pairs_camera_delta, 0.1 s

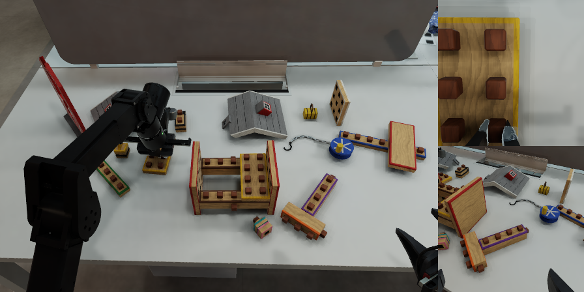R 322 127 515, -41 -44 80, 90 -36 27, 74. L -152 22 862, 7 42 90, 99 6 -10, 13. Camera 701, -3 -64 -77

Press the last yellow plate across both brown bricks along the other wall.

R: position x=+0 y=+0 z=+0 grip=+1 | L: position x=+1 y=-7 z=-9 grip=-13
